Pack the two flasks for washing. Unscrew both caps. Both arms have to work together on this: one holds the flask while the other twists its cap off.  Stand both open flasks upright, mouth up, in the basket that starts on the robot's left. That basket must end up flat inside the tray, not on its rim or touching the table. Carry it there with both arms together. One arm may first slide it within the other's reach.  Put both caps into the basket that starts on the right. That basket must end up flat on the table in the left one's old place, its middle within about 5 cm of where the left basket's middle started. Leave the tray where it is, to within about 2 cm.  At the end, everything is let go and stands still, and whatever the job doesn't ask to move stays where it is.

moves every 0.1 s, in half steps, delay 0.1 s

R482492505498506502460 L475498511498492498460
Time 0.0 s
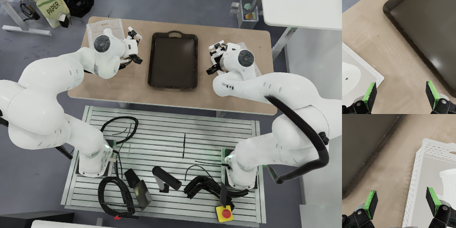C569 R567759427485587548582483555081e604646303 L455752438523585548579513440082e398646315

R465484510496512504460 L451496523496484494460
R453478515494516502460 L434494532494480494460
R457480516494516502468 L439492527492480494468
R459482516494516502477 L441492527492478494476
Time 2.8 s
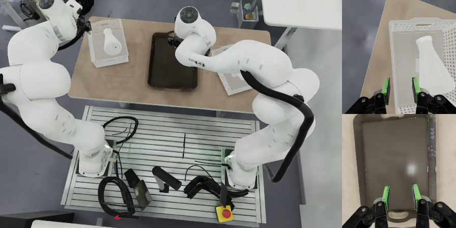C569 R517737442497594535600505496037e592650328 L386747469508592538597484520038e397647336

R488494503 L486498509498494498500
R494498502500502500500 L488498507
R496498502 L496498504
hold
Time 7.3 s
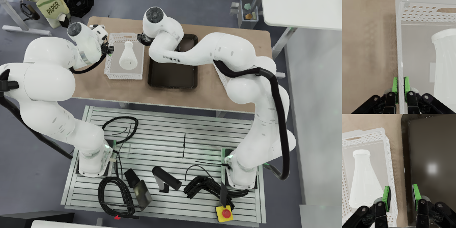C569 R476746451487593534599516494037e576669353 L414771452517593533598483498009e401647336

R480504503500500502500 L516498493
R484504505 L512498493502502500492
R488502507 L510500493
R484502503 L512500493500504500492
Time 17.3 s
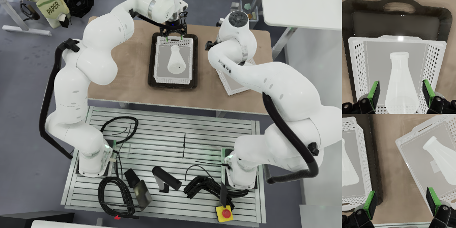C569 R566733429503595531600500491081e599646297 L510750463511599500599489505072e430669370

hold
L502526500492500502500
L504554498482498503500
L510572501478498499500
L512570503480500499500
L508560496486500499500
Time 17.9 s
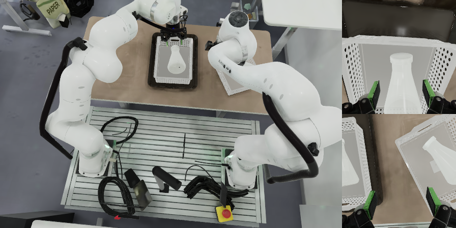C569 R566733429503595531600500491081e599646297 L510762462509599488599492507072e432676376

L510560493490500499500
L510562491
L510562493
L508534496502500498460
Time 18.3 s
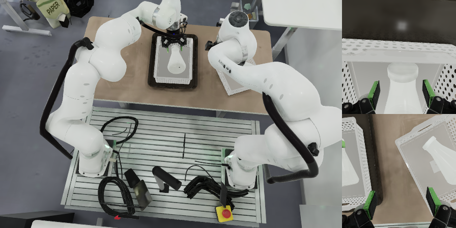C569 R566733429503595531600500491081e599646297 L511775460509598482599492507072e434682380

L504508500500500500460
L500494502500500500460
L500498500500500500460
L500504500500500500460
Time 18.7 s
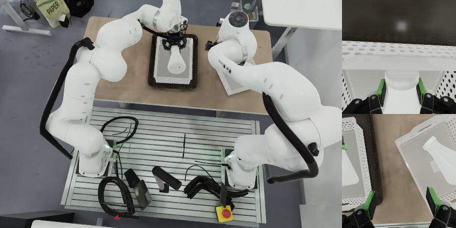C569 R566733429503595531600500491081e599646297 L512777460509598482599492507049e435683380

L500502500500500500460
L500502500500500500460
L500502500500500500460
hold
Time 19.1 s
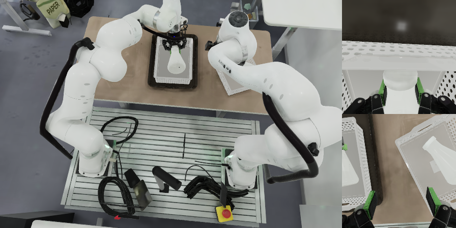C569 R566733429503595531600500491081e599646297 L512778460509598482599492507046e435682380

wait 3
L500476500
L500448500
L500412500
L500400500
L502418500
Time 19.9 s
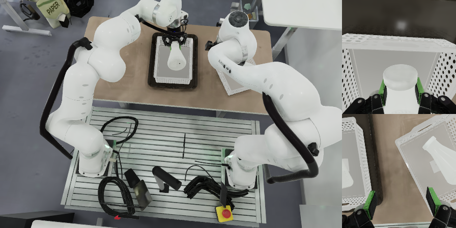C569 R566733429503595531600500491081e599646297 L512766460509598483599492507047e434680378

L502436500
L502468500
L502488500
hold
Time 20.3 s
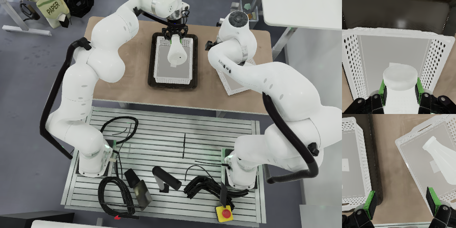C569 R566733429503595531600500491081e599646297 L512755460509598483599492507046e434679377

hold
L502496502
L500496502
L500496500
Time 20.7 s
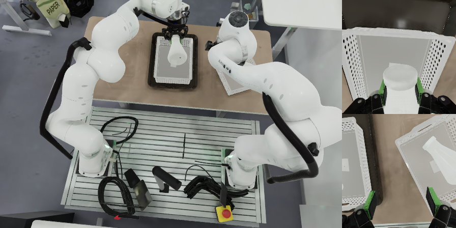C569 R566733429503595531600500491081e599646297 L512755460509598483599492507046e434678377

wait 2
R492496504498510502500 L502488498506510494490
R484492509498518502500 L504478498511518485490
R475488517496522502500 L502468496517522481490
R471488522494528504500 L500468496517524479490
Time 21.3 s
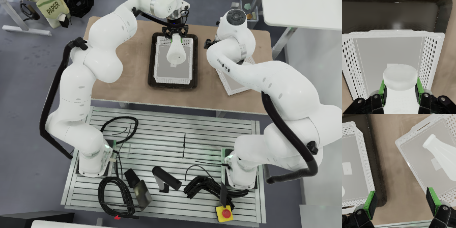C569 R564732430504595530598501482081e598646299 L513752460514598487599485497046e432674375

R471488522494530506500 L504468496519526479490
R469486520496528504500 L506470496519526479490
R469488518496528504500 L504468496519526479490
R469488518494528504500 L504468496517526477490
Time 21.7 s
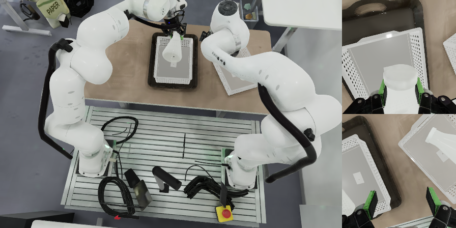C569 R558729434506596526592504461081e597646306 L514744460528596497593473476047e425665368

R471488522494528504500 L504470498517526477490
R471486522496528504500 L504472496519526477490
R469486520496528504500 L506476494521524477490
R471486518494530504500 L504482494521524477490
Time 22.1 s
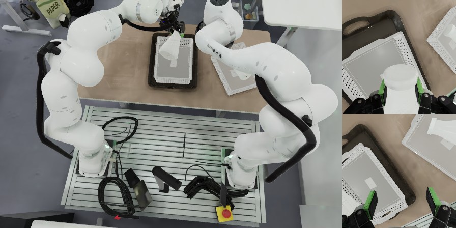C569 R551726437508597522581506442081e596647315 L515737460543590503581463454047e420660362

R471486520494530504500 L504490496521522475490
R469486522496528504500 L506494498518520473490
R469488520496528504500 L504500496520520473490
R469488518494528504500 L506502496520520473490
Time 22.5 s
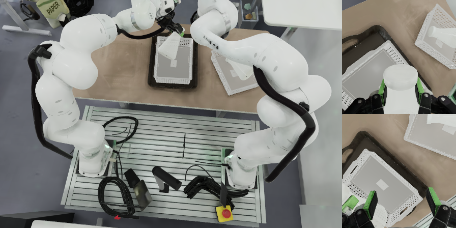C569 R545723441509598517566507425081e596649324 L516735460560580507564458436047e416656358

R469488518494528504500 L506502496520518471490
R469486520496528504500 L506502496520518471490
R469486518496528504500 L504502498522518471490
R469486518494528504500 L504502498522518473490
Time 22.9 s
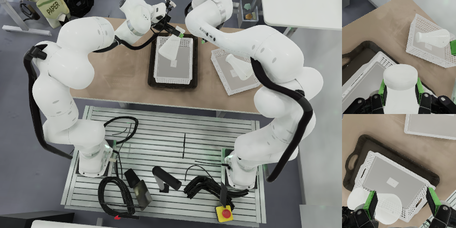C569 R539721445508599513548507412081e595652333 L517736459576565509545457422047e413655358

R469490520494528504500 L506502498520516473490
R469490520494528504500 L506502498520518471490
R469496520496528504500 L504502498520518471490
R467500520496530504500 L504502498520518471490
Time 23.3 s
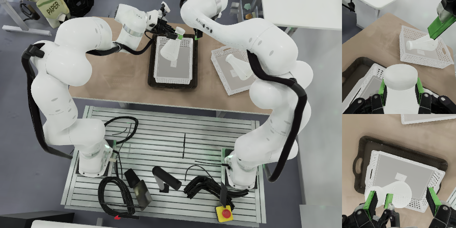C569 R533718448507599508527506404081e593656342 L518736459588547507526464411047e411657360

R465514522496530504500 L506502498520518471490
R463520524494528504500 L506502498520518471490
R463528524494528504500 L504508500522516473490
R463528522496526504500 L504512502524512473490
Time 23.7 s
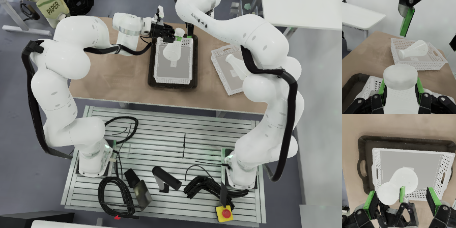C569 R526721453504600504504504400081e590661350 L519737458596527500507475404047e407660367

R477518513498514502500 L504510500515506483490
R483514511498512502500 L502508500511504485490
R483514511498516502500 L502504500513504487490
R477520511496514502500 L502512500513504485490
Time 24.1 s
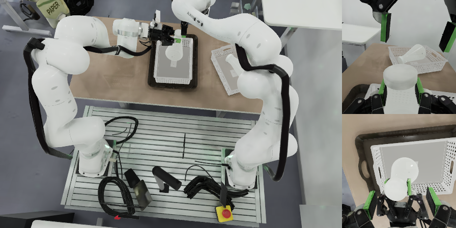C569 R521725456502600502491502400081e587666355 L519739458599514498500486401047e404664373

R480516509496510502500 L500514502511504487490
R492506506498506500500 L502502502506502492490
R492506504498506500500 L502502500506502494490
R488510505498508500500 L504502500508502492490
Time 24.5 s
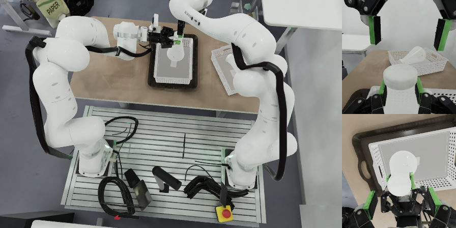C569 R518727457501600501483501401081e585669358 L519742458600507496497493400047e403668377

R486512507498508502500 L502506500507502490490
R488512507498506502500 L500508502507502490490
R490508505500506502500 L500504500508502492490
R492506502 L502500500504502496490
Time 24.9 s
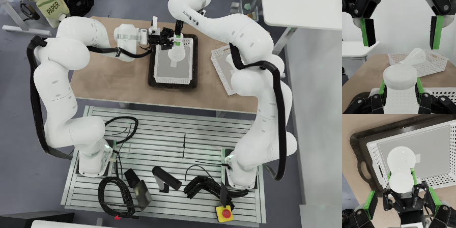C569 R516729458500600500478500402081e584671359 L519744458600502495495499400047e402670379

R496504500
L502496500
hold
hold
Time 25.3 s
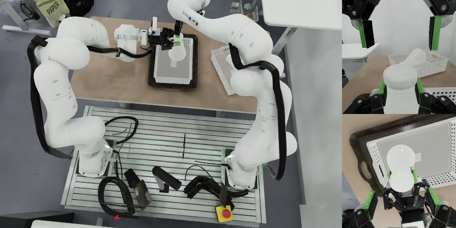C569 R516729459500600500477500403081e583672360 L519744458600501495495500400047e402671380

hold
hold
hold
R496520500498498500490
R496538498498500500490
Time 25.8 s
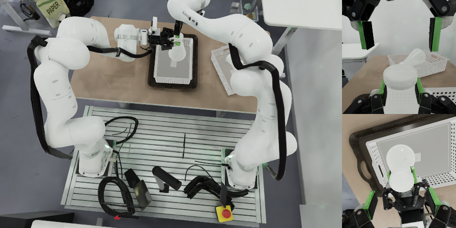C569 R516730458500600500477500403080e583672360 L519744458600501495495500400047e402671380

R496532500500500500493
R498524500
R502518498
R502528500
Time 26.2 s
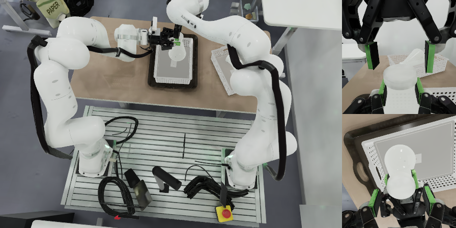C569 R515736458500600499478499403071e583672360 L519744458600501495495500400047e402671380

R500518500
R500504500500500500460
R500496498500500500460
R500498498500500500460
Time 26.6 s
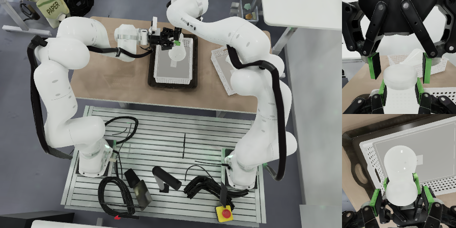C569 R515740459500600499478500403064e584672360 L519744458600501495495500400047e402671380

R500498498500500500460
R500498498500500500460
R500500498500500500460
R500500498500500500460
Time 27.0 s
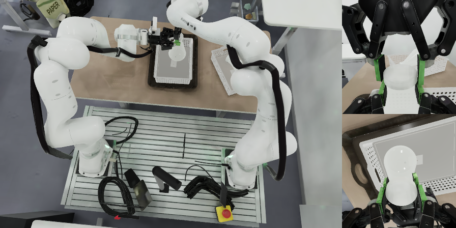C569 R515740459500600499478499403052e584672360 L519744458600501495495500400047e402671380

R500500500
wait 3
R500498500500484500490
R500496500500468500490
R502496500500464500490
R502496500500464500490
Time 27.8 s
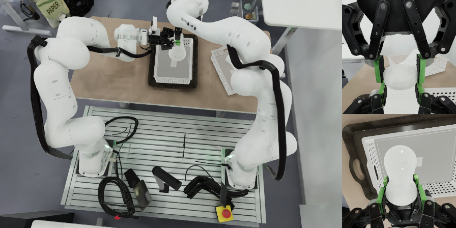C569 R515739458500600499493500400052e584672360 L519743458600500494494500400047e401671380

R500498500500464500490
R500498500500464500490
R500498500500436500490
R500498502500408500490
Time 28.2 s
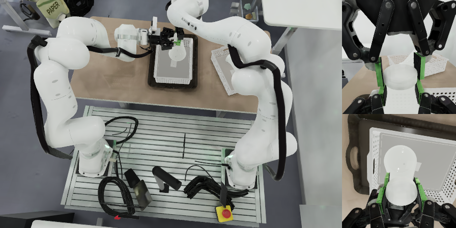C569 R515739458500600500525500403052e585672360 L519743458600500494494500400047e401671380

R500496502500400500490
R502496502500400500490
R502496502500406500490
R500498504500410500490
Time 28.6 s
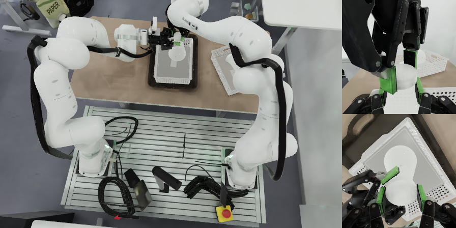C569 R515739458500600499584499446052e586673362 L519744458600501495495499400047e401671380

R500496504500440500490
R498490504500472500490
R500480504500482500490 L502496500
R498474504500486500490
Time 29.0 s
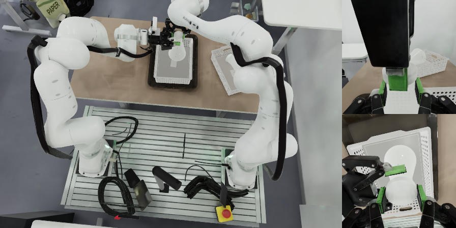C569 R515737458500600499599499483052e586674363 L519744458600501495495500400047e402671380

R498486504500492500490
hold
L496500502
hold
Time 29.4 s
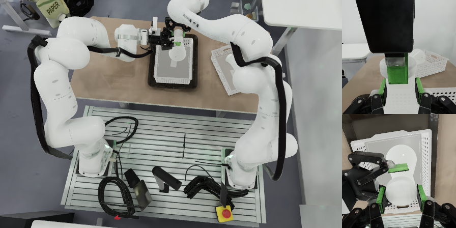C569 R515735458500600499599500488052e585674363 L519743458600501494494500400047e402671380

hold
hold
hold
R512480499 L500506500
R524462497 L500512500
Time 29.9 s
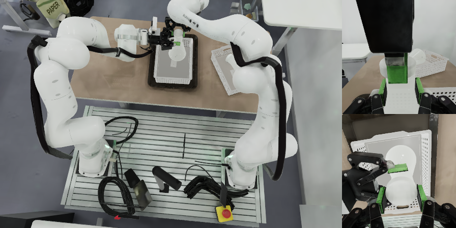C569 R515735459500600499599499488052e586674363 L519744458600501495495500400047e402672381

R539464488500508500490 L500518500
R541482482500514500490 L500520502
R543508480500516500490 L500510502
R541514480500518502490
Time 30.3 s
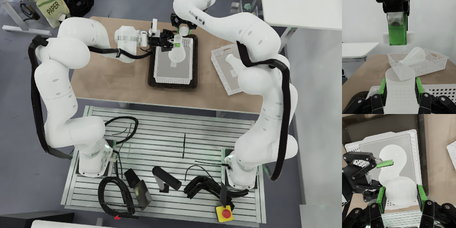C569 R523729457501600500598499481052e590669359 L519747458600500495495499400047e401673382

R543516478500520502490 L502502502500500500528
R545514477500518500490 L502502500500500500528
R543514478500518500490 L500502502500500500528
R541514480500520500490 L500502502500500500521
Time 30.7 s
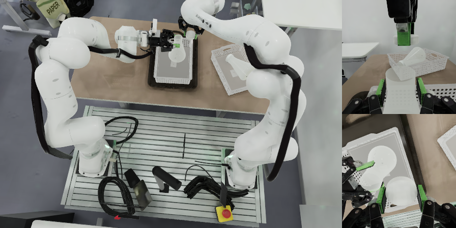C569 R532732453501600499595499467052e595662352 L519747458600500494494499400057e401673382

R543516480500520502490 L500500502500500500513
R543516478500518502490 L502500500500500500505
R541514480500518500490 L478482501
R539512480500518500490 L454464503
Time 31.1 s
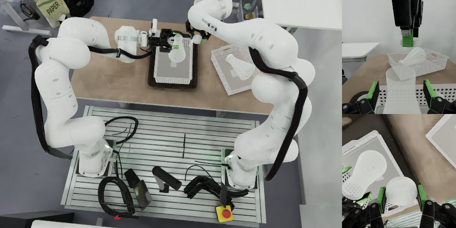C569 R541735449500600499589499454052e598657345 L519746458600500495495499400074e401672381

R525508487500512502490 L452464501
R527508486502512502490 L455470489501500514508
R531510484500514500490 L457474482501498524508
R529510484500512500490 L455468485501498522506
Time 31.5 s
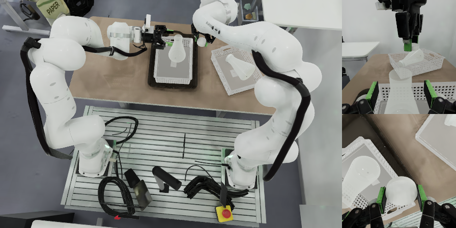C569 R547737446500600499584499445052e599654340 L509740458600505495495500400079e399666375

R531510486500514502490 L463478476499498524500
R537512484500518502490 L470494474498500532500
R547514477500520500490 L466484470500498540500
R543514478502520500490 L466476468500498540500
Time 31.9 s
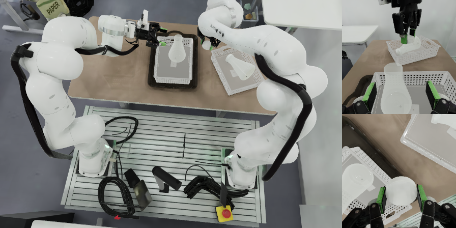C569 R555740443500600499577499436052e599652335 L501735454596526496496499400082e402656360

R541514480502518500490 L464488468500498540500
R543514480500518502490 L462488472500498540500
R545512479500520502490 L464482474500496540500
R545512479500520502490 L466484470500496538500
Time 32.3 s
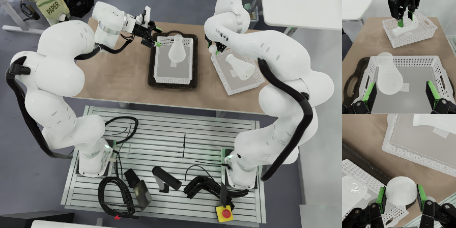C569 R563742439501600499567499426052e600650328 L494731448585553498498499400082e408649343

R543514480502520500490 L464486472500498538500
R543514480500520500490 L462486472500498538500
R543514480500520502490 L462482472498498540500
R543512480500518502490 L464480470500498540500
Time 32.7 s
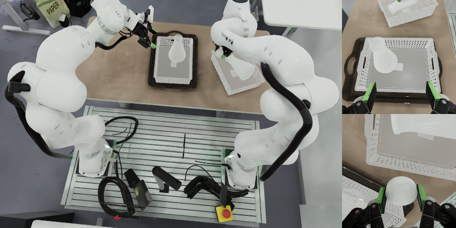C569 R573745436501600499555499417052e600648323 L486728442566575499500499400082e412647331

R543512480502518500490 L464480472500498538500
R539514480502520500490 L464482474500498536500
R523508487502512502490 L477490485499498522500
R521506489500508502490 L483488489499498518500
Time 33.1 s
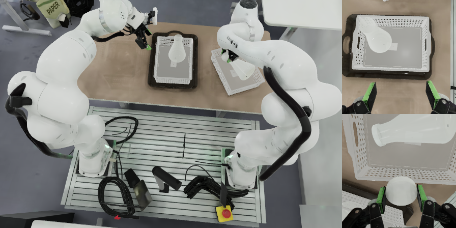C569 R581748432501600500544499410052e600647319 L479724436545589500502499400082e414647322

R521504489500510502490 L479492487499500520500
R527506488500512500490 L479486485501500524500
R520504491500510500490 L487488489501498516500
R514504493500506502490 L488496493501498512500
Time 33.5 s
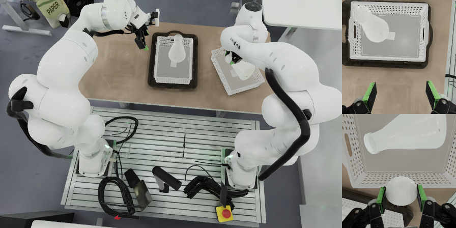C569 R585749430501600499538499407052e600647317 L475722433532595500502499400082e416647320

R514504493500506502490 L490496495501500510500
R516504491502506502490 L492492492501500510500
R512502491502506500490 L492492492501500510500
R514502491500508500490 L490492493501498510500
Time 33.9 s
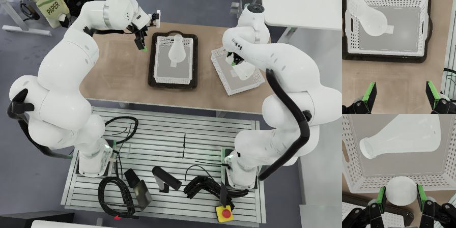C569 R588750429500600500534499406052e600647316 L473721432525597500503500400082e416647319

R510502495 L494494494500498508500
R508500498 L496496498
hold
hold
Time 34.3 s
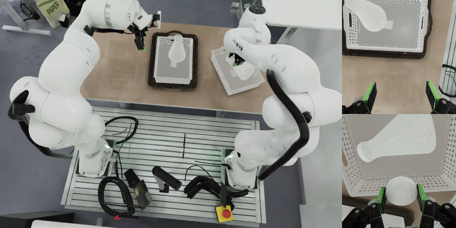C569 R589751428501600499532499405052e600647315 L472721431520598501504500400082e417647318

hold
hold
hold
hold
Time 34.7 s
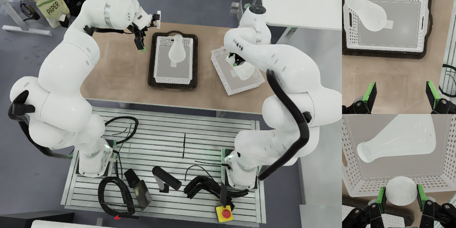C569 R590751428500600499531499405052e600647316 L472721431520598501504500400082e417647318

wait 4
R500528500
R500554500
R500574504
R502572506
R502566504
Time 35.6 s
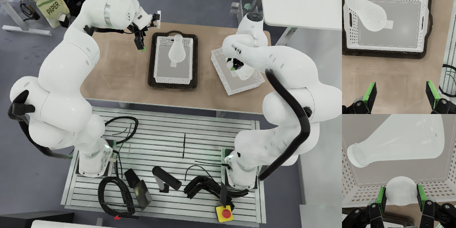C569 R590762428500600499532499405052e601647319 L472721431520598501504500400082e417647318

R502568504
R502568504
R502566504
R500548504
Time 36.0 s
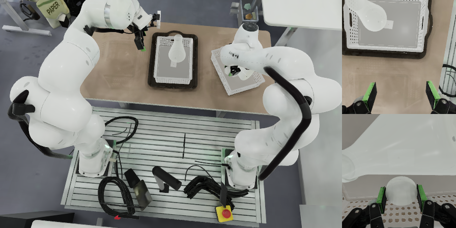C569 R590776428500600499532499405052e603649326 L472721431520598501504500400082e417647318

R500534504
R500514504502500500516
R500506504502500500516
R500500502500500500516
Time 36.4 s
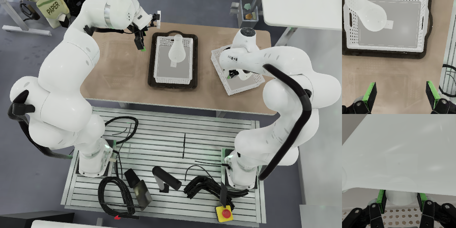C569 R590782428500600500531500405054e604650330 L472721431520598501504500400082e417647318

R500500502500500500511
hold
hold
hold
